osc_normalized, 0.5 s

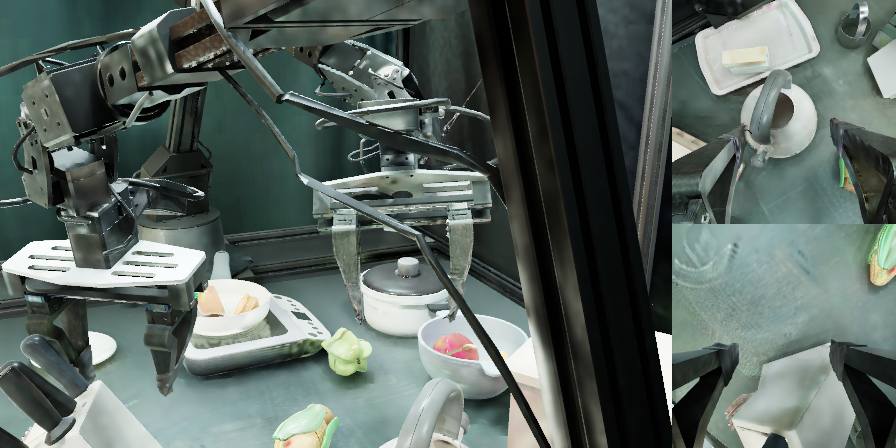R -132 -37 116, 13 14 -98, 80 -59 2, 63. L 82 -102 168, -30 -67 -68, -88 47 -8, 63. Camera -171 -589 405, 36 89 -29, 93 -37 0

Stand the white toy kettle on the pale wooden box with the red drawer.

[0.000, 0.000, 0.000, 0.000, 0.000, 0.000, -1.00, 0.040, -0.131, -0.087, 0.045, 0.065, -0.268, -1.00]
